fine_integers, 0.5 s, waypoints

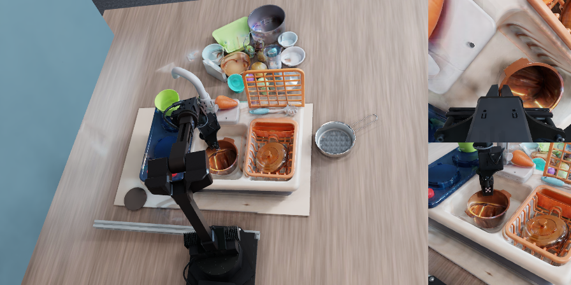R 271 46 107, -7 -6 -100, -77 -63 9, 5. Camera -206 -242 976, 47 27 -84, 12 -96 -25
27149,4567,10668,27691,-13059,-577,548

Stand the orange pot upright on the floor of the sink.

26965,4397,9661,27437,-13334,-606,2528
